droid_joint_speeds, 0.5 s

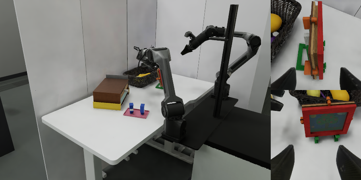R joints 27 51 -51 -15 51 21, 247 -236 295, 70 14 -70, 20 -98 0, 50. L joints -33 122 -99 -59 45 71, 390 -114 194, 11 -84 -53, -93 -28 25, 49. Camera -441 1112 636, 59 -71 -38, -77 -64 1

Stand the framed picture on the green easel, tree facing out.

[0.00, 0.00, 0.00, 0.00, 0.00, 0.00, 0.50, 0.02, -0.01, -0.02, 0.02, 0.03, -0.02, 0.50]
